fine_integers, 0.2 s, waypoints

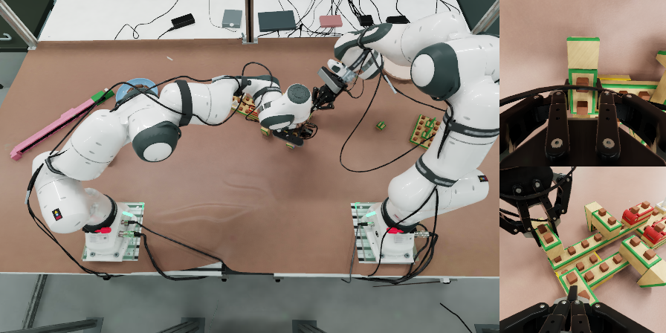R 459 -270 86, -35 60 -72, 88 48 -2, 0. L 351 -196 67, 18 -10 -98, 46 89 -1, 32. Camera -268 -27 1087, 42 2 -91, 0 -100 -2
45903,-27017,8634,-12427,-20839,-4757,0,35146,-19643,6707,6873,28600,-831,3165

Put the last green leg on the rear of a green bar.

46469,-26624,7072,-12356,-21082,-4755,0,36302,-20249,6130,7328,29547,-781,40
